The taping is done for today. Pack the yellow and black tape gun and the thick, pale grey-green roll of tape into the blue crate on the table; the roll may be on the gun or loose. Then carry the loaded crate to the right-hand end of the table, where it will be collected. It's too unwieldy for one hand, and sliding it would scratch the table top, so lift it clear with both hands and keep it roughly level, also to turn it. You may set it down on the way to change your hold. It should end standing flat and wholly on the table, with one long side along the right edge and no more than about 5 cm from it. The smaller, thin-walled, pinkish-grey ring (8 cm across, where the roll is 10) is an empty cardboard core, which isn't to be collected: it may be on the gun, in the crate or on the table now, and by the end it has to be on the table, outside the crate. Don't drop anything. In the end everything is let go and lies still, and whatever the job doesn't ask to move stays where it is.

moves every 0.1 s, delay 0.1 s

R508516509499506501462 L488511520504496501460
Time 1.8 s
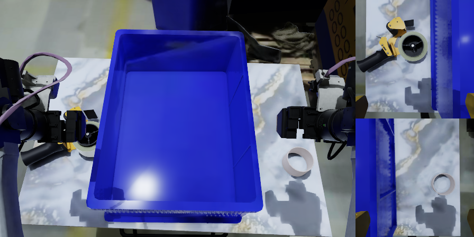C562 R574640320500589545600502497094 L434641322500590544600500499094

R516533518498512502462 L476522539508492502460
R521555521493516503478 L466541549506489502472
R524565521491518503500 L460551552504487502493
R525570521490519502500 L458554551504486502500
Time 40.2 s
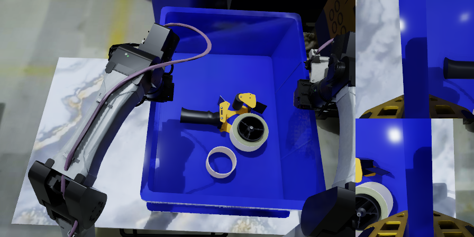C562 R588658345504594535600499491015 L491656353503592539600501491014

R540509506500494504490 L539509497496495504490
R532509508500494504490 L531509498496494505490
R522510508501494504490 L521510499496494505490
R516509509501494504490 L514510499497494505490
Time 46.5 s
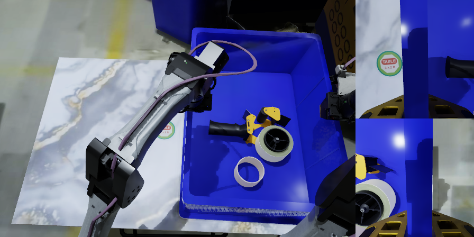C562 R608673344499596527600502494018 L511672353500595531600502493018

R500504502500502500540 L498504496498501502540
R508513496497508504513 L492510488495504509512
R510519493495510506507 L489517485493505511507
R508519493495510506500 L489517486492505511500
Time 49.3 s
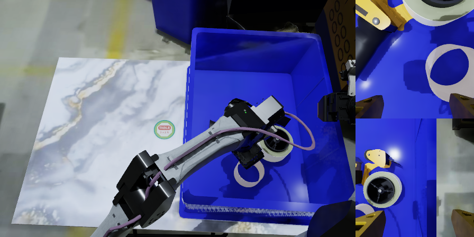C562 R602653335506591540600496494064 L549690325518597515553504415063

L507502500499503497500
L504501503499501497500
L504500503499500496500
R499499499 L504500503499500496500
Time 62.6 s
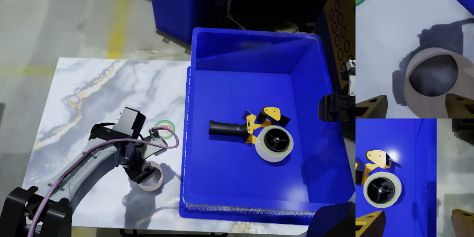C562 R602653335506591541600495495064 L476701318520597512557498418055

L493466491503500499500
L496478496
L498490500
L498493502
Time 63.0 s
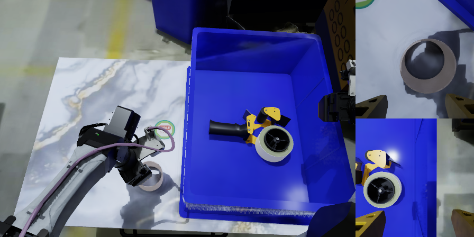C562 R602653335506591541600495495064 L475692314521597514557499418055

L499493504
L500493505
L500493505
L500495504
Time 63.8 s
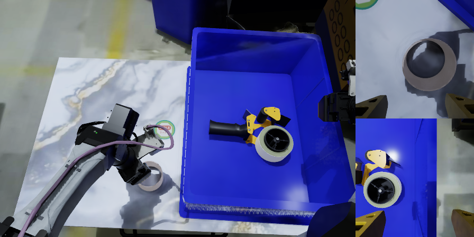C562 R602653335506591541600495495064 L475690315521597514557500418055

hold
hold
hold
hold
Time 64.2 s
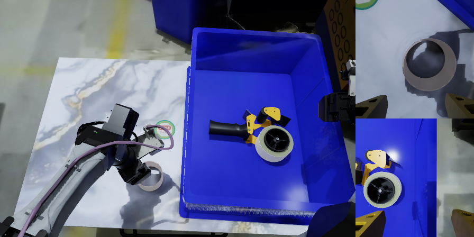C562 R602653335506591541600495495064 L475690315521597514557500418055

hold
hold
hold
hold
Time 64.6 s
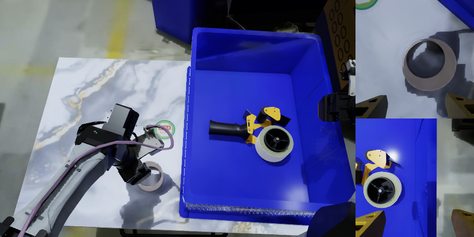C562 R602653335506591541600495495064 L475690315521597514557500418055

hold
hold
hold
hold
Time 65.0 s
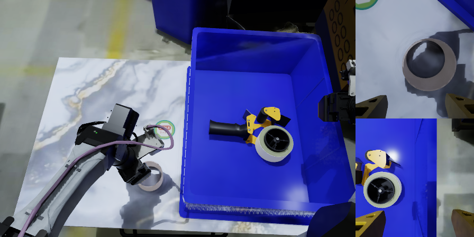C562 R602653335506591541600495495064 L475690315521597514557500418055

done
